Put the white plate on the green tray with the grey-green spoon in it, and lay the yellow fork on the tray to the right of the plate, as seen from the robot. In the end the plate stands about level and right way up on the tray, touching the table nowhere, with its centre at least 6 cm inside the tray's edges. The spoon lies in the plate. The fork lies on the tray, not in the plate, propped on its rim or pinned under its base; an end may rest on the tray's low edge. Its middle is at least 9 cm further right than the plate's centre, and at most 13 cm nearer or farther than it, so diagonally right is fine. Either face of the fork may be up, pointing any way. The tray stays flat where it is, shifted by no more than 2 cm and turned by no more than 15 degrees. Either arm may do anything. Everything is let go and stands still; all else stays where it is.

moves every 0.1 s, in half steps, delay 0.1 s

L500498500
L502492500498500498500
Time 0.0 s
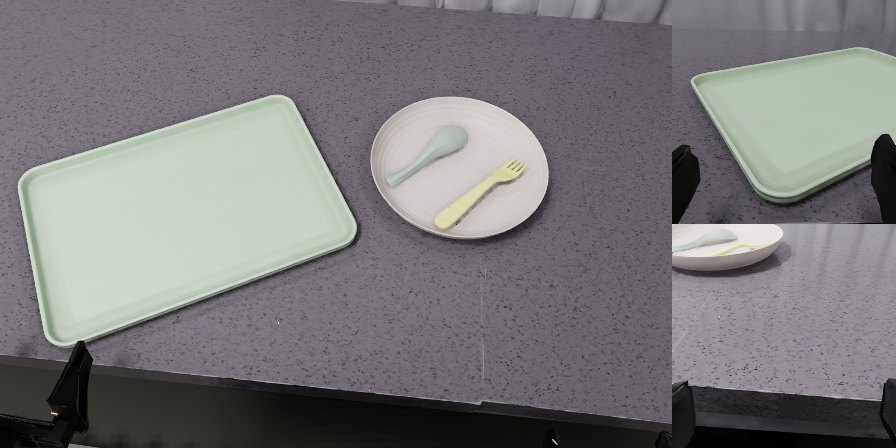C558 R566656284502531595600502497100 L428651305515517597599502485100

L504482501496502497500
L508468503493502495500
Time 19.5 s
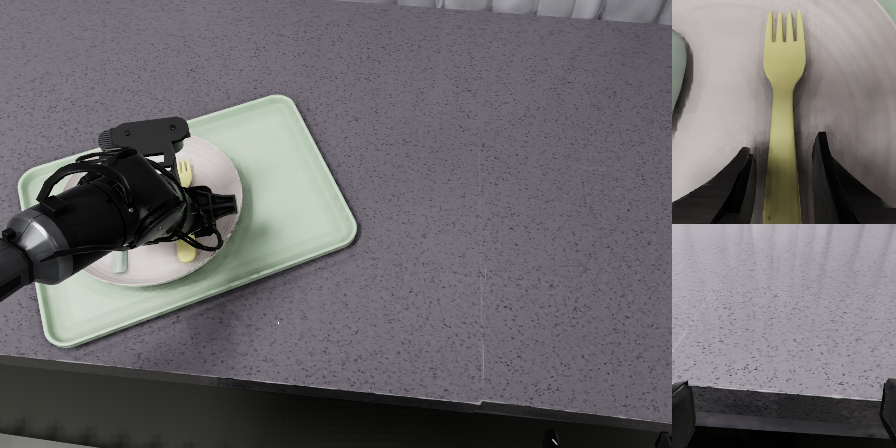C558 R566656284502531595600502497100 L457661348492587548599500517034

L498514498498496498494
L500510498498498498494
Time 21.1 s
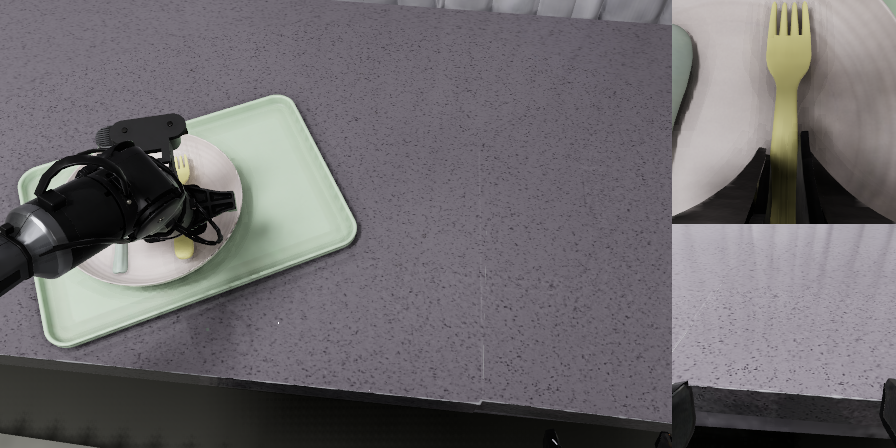C558 R566656284502531595600502497100 L456659348492588546598500519017

L498458498
L498480498
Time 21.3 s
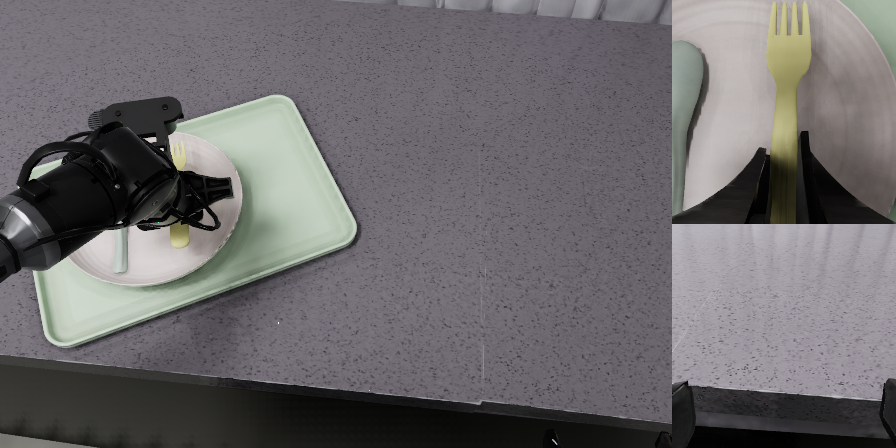C558 R566656284502531595600502497100 L456654348492588546598500518017

L498486498
L498484500
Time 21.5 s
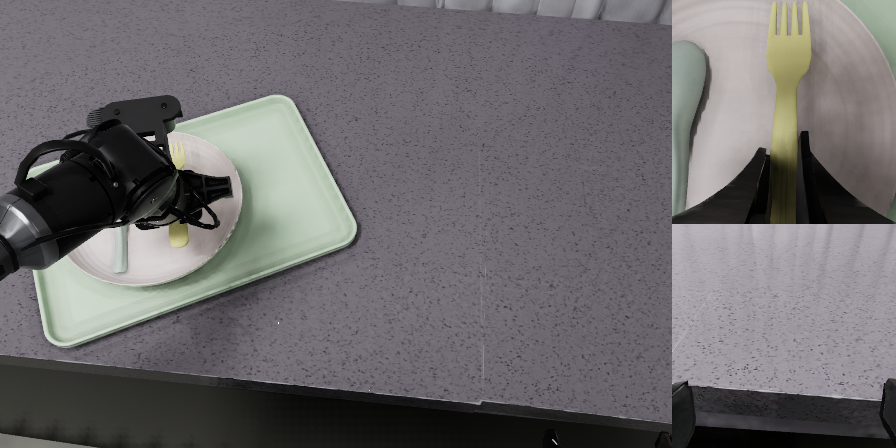C558 R566656284502531595600502497100 L456654348492589546598500518017

L498484500
L500486500
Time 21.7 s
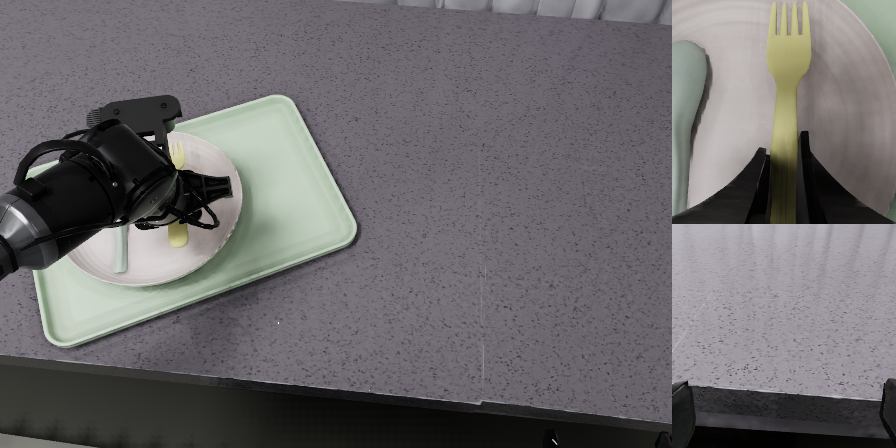C558 R566656284502531595600502497100 L456653348492589546598500518017

L500490502
L500496502
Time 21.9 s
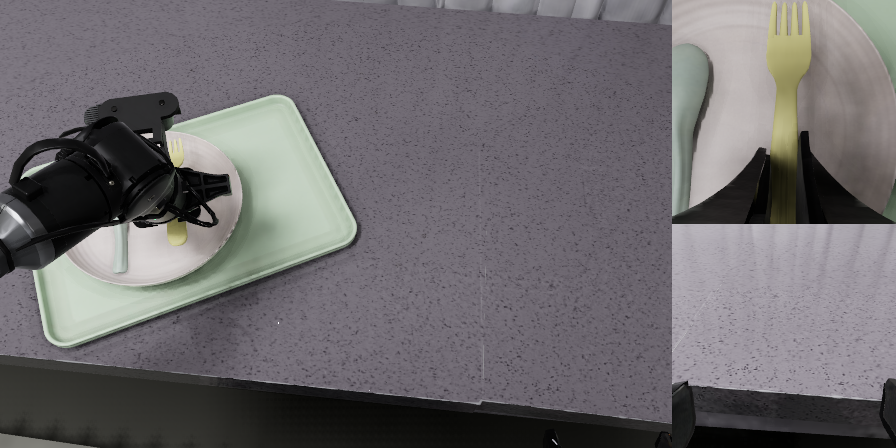C558 R566656284502531595600502497100 L456652348492588546598500518017

hold
hold
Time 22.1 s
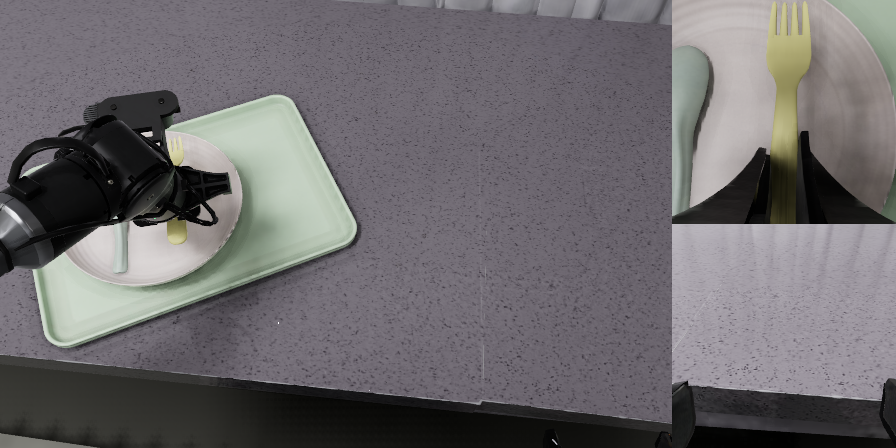C558 R566656284502531595600502497100 L456652348492588547598499518017

hold
L517500508
L537500518500504500500
L551502524
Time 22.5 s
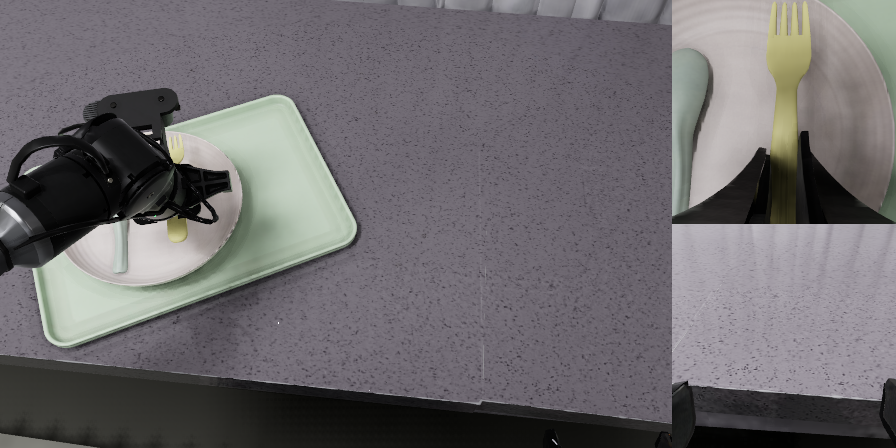C558 R566656284502531595600502497100 L457651349492588547598499518017

L559510523498506500500
L559512523496508501500
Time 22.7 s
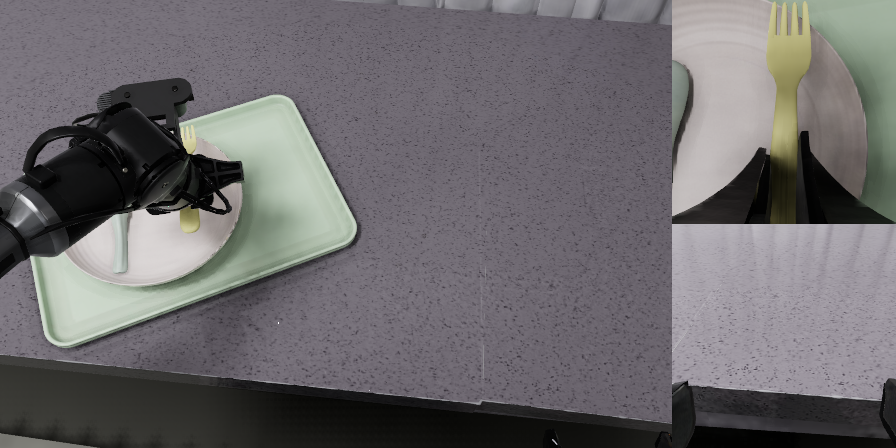C558 R566656284502531595600502497100 L461650351493588548599498516017

L557512523498508500500
L555510521498508500500
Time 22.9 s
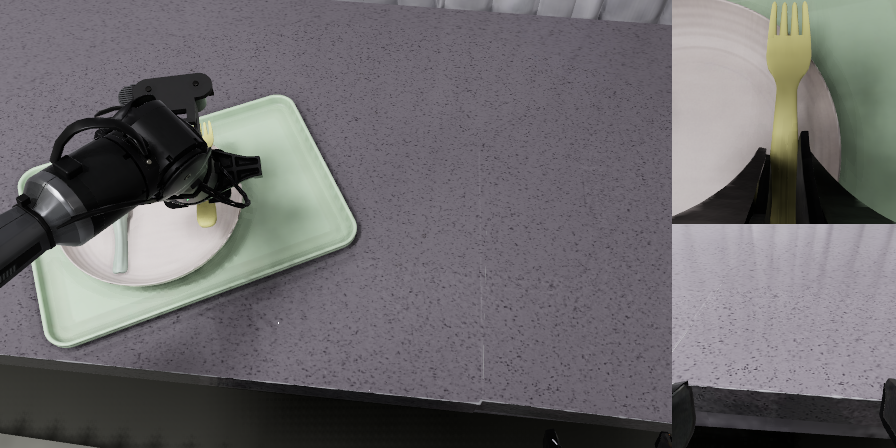C558 R566656284502531595600502497100 L466650353494588548599498515017

L555510519498508502500
L553508517498508502500
